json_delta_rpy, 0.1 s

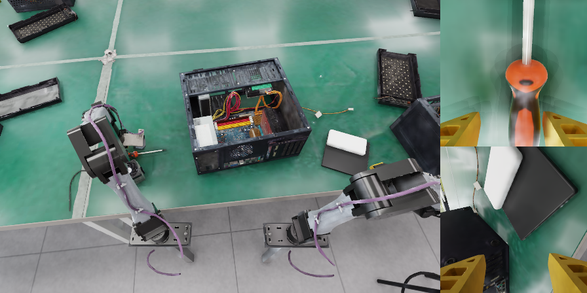R 171 -486 109, 78 23 -59, -57 -16 -81, 48. L 311 409 22, -1 0 -100, -99 -16 1, 47. Camera -164 1 876, 50 3 -86, 1 -100 -3

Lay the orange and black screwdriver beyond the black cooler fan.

{"left": {"position": {"x": -0.5, "y": 0.0, "z": 2.5}, "rotation": {"roll": -0.1, "pitch": 0.1, "yaw": -0.1}, "grip": 0.51}}
